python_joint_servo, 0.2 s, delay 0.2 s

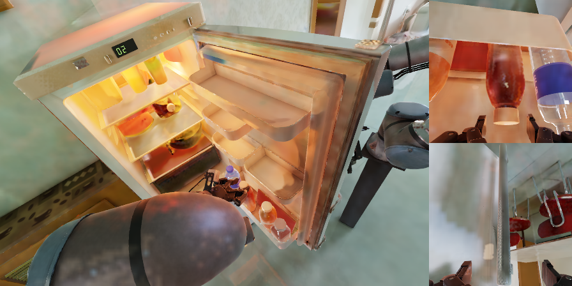R joints 107 -118 140 -94 -32 -110, 97 -43 240, -41 76 -50, -88 -47 0, 88. L joints 53 -69 139 -203 -136 39, 354 114 137, -5 -86 -50, 100 -6 0, 54. Camera 12 381 808, 62 -39 -68, -69 -67 -25
right.servo_j([1.874, -2.062, 2.447, -1.643, -0.560, -1.918])
right.gripper.move(0.088)
left.servo_j([0.933, -1.204, 2.426, -3.542, -2.378, 0.676])
left.gripper.move(0.054)

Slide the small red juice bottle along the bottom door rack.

right.gripper.move(0.087)
left.servo_j([0.919, -1.170, 2.416, -3.572, -2.373, 0.668])
left.gripper.move(0.014)
